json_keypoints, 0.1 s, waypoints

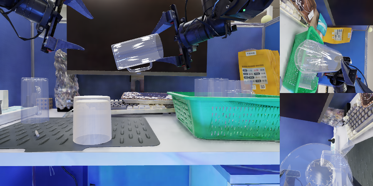R 482 -47 233, 62 76 -19, 3 -26 -96, 73. L 431 144 258, 65 -72 -25, 12 -23 97, 87. Camera -29 -2 119, 100 0 -4, 0 -100 1
{"right": {"points": [407.1, -138.2, 256.4, 480.4, -34.6, 278.3, 482.9, -59.3, 188.5]}, "left": {"points": [352.7, 230.3, 288.4, 437.1, 132.0, 310.0, 424.7, 156.7, 206.8]}}

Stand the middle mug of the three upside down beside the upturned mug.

{"right": {"points": [407.9, -133.7, 251.9, 478.9, -34.0, 282.1, 483.3, -43.8, 205.6]}, "left": {"points": [357.1, 218.0, 274.9, 441.7, 123.6, 310.2, 430.3, 135.1, 203.6]}}
